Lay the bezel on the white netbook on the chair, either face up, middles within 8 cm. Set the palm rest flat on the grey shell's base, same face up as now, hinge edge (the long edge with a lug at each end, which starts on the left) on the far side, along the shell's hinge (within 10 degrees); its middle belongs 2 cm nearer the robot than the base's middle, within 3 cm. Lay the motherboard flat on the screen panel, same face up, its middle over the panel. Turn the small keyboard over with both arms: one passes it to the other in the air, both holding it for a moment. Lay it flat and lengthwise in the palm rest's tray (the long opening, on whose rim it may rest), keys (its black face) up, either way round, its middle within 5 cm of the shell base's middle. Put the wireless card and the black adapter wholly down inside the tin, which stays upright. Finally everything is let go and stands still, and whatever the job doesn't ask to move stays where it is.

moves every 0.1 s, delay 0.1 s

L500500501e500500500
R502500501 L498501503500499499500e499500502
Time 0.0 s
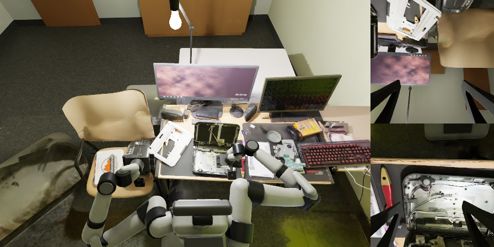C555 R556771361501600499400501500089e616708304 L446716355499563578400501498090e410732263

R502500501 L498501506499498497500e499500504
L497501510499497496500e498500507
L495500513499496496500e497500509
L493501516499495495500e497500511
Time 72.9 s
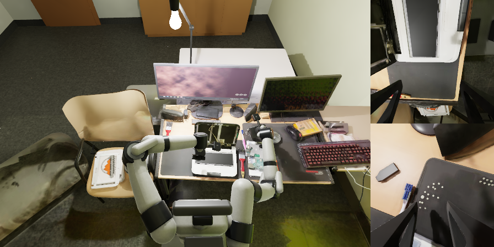C555 R603782429478582553594503535045e597740321 L514752374501600508493508401084e451667330

R468498511502478498507
R467501510501478498509
R467501509501478498507
R473499510502481498507
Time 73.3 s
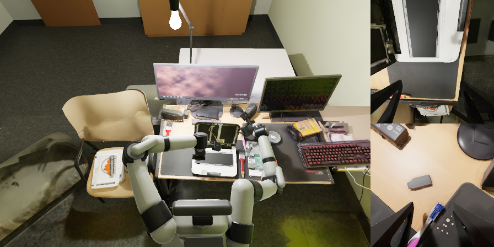C555 R588782432462581545578502563057e598735324 L514752374501600508493508401084e451667330

R474499509502484499500
R481500506501490500500
R488501504500493499500
R495501503500497499500
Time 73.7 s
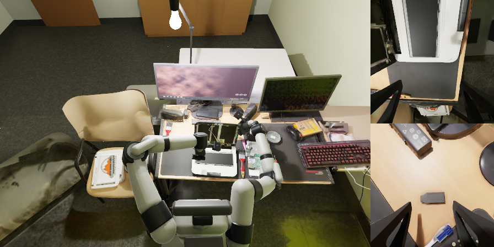C555 R580782435454581537563500577061e596732328 L514752374501600508493508401084e451667330

R497500502
R498500501
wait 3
R499506502
R499510503500499499500
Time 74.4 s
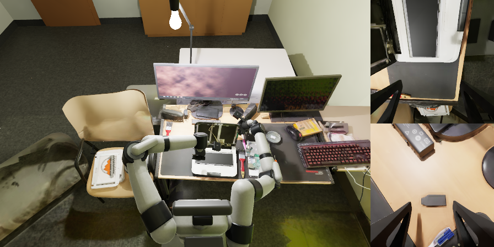C555 R579783435454581537563500578061e594732329 L514752374501600508493508401084e451667330

R498514504
R497515505501498500500
R496514504
R498513503
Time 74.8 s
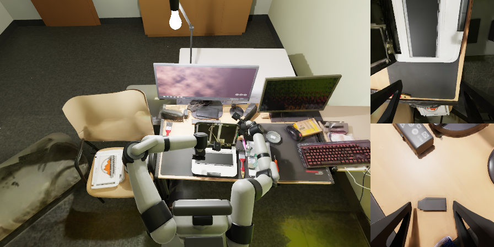C555 R578788436454581536561500579061e592733330 L514752374501600508493508401084e451667330

R499511501
R499510501
R500506501
R500504500
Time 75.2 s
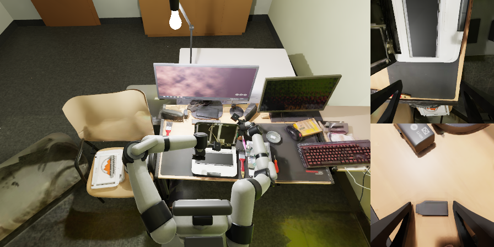C555 R578790437453580536561500579061e591734331 L514752374501600508493508401084e451667330

R500504500
R500504500
R500504500
R500504500
R500504499
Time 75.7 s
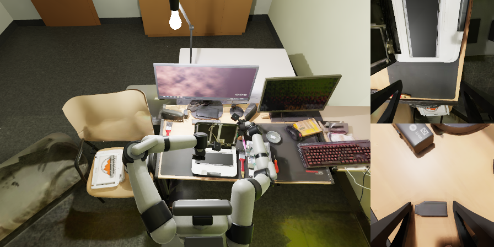C555 R578791437453580537561499579061e590734331 L514752374501600508493508401084e451667330

R500504499
R500502499
R500499499
R500500499499500499495
R500500499499500499495
R501500499500500499492
R501500500500500500492
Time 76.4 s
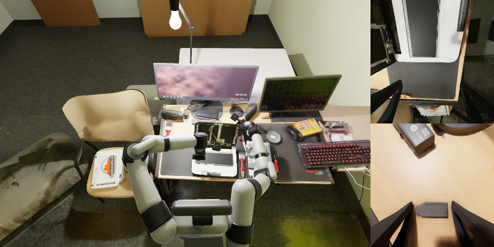C555 R577790437453581536561499580055e590734331 L514752374501600508493508401084e451667330

R502500499500500500492
R502500500500500500492
R501500500500500500492
R501500500500500500492
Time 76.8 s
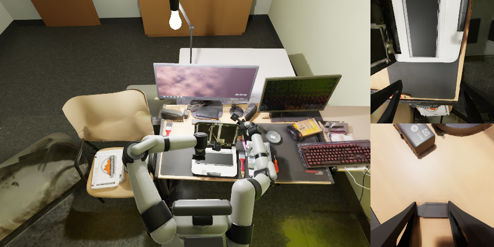C555 R577791437453581536560499580046e590734331 L514752374501600508493508401084e451667330

R502500500500500500495
R501500500500500500495
R501496499500500500506
R501491499
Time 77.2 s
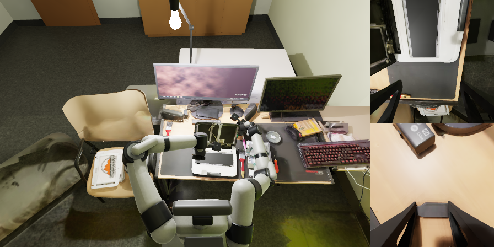C555 R577790437453581536560499580046e591734331 L514752374501600508493508401084e451667330

R502481498
R504473497
R503478496
R502485497
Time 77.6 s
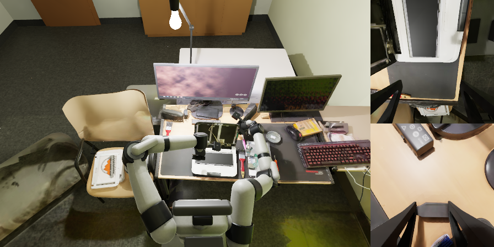C555 R579785436454581537561498579046e593732330 L514752374501600508493508401084e451667330

R498491498
R497495499
R496497500
R496497500
